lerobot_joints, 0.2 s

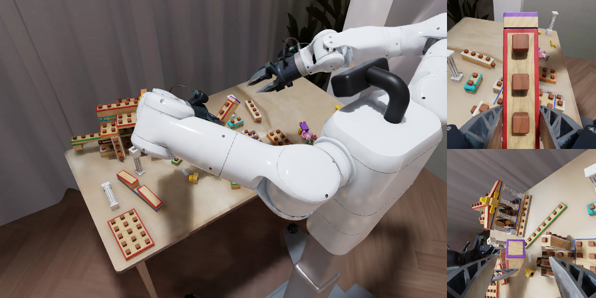R joints 32 -23 -33 -126 165 1 -28, 455 -72 315, 60 55 -58, -6 -68 -73, 56. L joints -18 -54 50 -75 -90 -8 -55, 475 58 218, -4 -82 -58, -99 -5 13, 31. Camera -238 542 957, 57 -40 -71, -58 -82 0
{"right_j1.pos": 31.6, "right_j2.pos": -22.7, "right_j3.pos": -32.9, "right_j4.pos": -126.1, "right_j5.pos": 164.6, "right_j6.pos": 1.0, "right_j7.pos": -27.8, "right_grip.pos": 64, "left_j1.pos": -17.8, "left_j2.pos": -53.9, "left_j3.pos": 50.4, "left_j4.pos": -75.3, "left_j5.pos": -89.6, "left_j6.pos": -8.0, "left_j7.pos": -55.1, "left_grip.pos": 36}

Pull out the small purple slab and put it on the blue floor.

{"right_j1.pos": 30.7, "right_j2.pos": -23.7, "right_j3.pos": -32.8, "right_j4.pos": -126.1, "right_j5.pos": 164.7, "right_j6.pos": -0.5, "right_j7.pos": -26.8, "right_grip.pos": 63, "left_j1.pos": -16.9, "left_j2.pos": -54.1, "left_j3.pos": 48.7, "left_j4.pos": -74.4, "left_j5.pos": -89.9, "left_j6.pos": -7.5, "left_j7.pos": -55.7, "left_grip.pos": 0}
